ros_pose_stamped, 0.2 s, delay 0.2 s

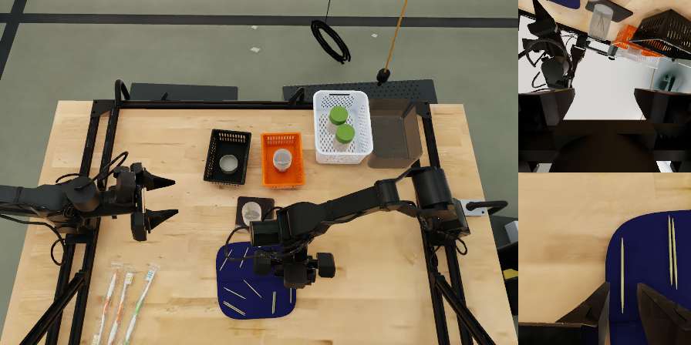R -146 -76 27, -57 1 -82, 3 100 0, 19. L 29 206 160, 18 -97 -17, 93 23 -28, 80. Camera -273 -2 1023, 39 1 -92, 1 -100 -1
right_pose: {position: {x: -0.1460, y: -0.0760, z: 0.0266}, orientation: {x: -0.015, y: -0.955, z: -0.003, w: 0.297}}
right_gripper: {position: 0.0186}
left_pose: {position: {x: 0.0291, y: 0.2065, z: 0.1596}, orientation: {x: 0.399, y: 0.654, z: -0.478, w: 0.430}}
left_gripper: {position: 0.0798}

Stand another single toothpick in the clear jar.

right_pose: {position: {x: -0.1468, y: -0.0754, z: 0.0231}, orientation: {x: -0.017, y: -0.955, z: -0.003, w: 0.297}}
right_gripper: {position: 0.0192}
